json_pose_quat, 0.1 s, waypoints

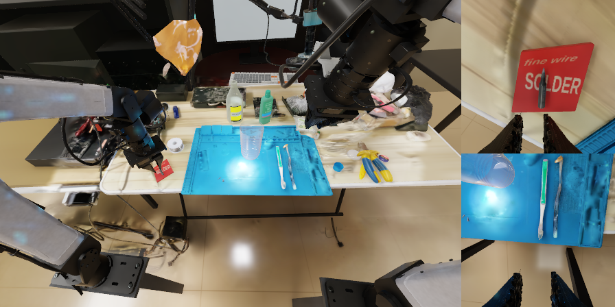R 279 -160 252, 23 14 -96, 11 -99 -12, 23. L 278 258 49, -1 0 -100, 69 -72 -1, 18. Camera -23 -31 511, 62 10 -78, 10 -99 -5
{"right": {"position": [0.279, -0.160, 0.252], "rotation": [0.066, -0.989, -0.049, -0.120], "gripper": 0.023}, "left": {"position": [0.278, 0.258, 0.049], "rotation": [0.004, -0.929, -0.371, 0.005], "gripper": 0.018}}

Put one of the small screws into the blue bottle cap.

{"right": {"position": [0.274, -0.133, 0.244], "rotation": [0.052, -0.991, -0.030, -0.118], "gripper": 0.024}, "left": {"position": [0.274, 0.267, 0.090], "rotation": [-0.013, -0.924, -0.382, -0.022]}}
